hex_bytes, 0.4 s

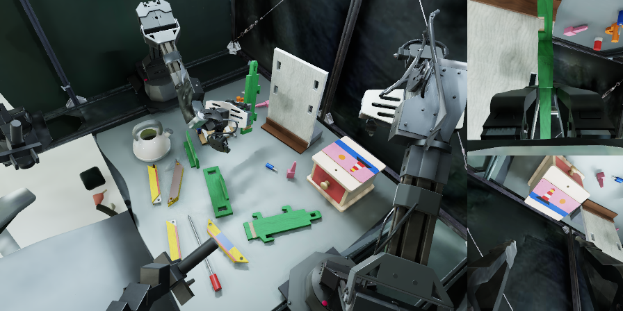R 304 430 424, 18 88 44, -95 4 32, 61. L 37 624 735, 59 41 69, -80 18 57, 11. Camera 794, -1 76 65, 100 1 0

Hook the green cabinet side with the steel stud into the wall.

80B8028007F97F48060006D777878F90D4F7991FFF
